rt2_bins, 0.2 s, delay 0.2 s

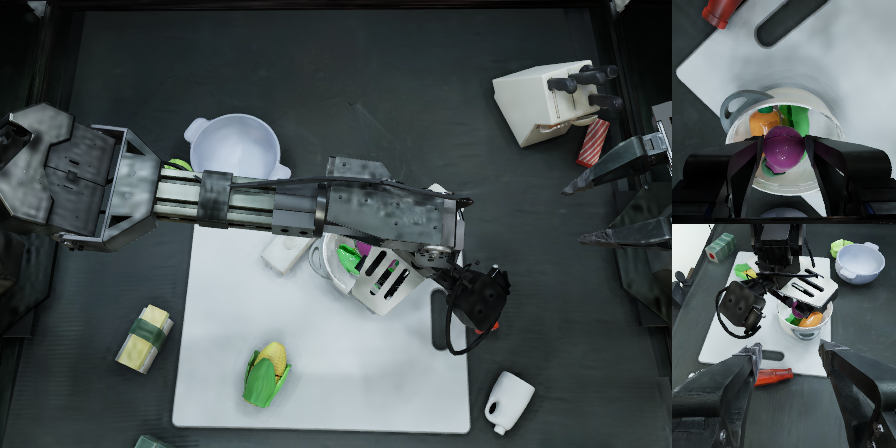R -23 -231 237, -9 89 -45, 100 10 0, 42. L -13 -59 72, 14 10 -98, -78 62 -5, 33. Camera -225 13 761, 35 -2 -94, -2 -100 1

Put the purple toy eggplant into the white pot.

0 128 128 128 128 128 128 78 128 128 128 128 128 128 67
